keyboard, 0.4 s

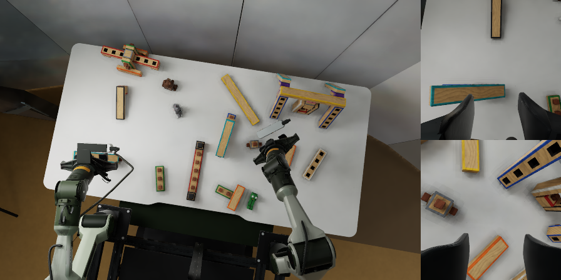R 223 1151 121, 17 88 43, 79 -39 47, 47. L -357 1067 70, -3 89 46, 100 4 -1, 46. Camera 1295, 0 99 11, 100 0 0

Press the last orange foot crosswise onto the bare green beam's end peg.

R> d23 f18 s10 k1 e14 j8
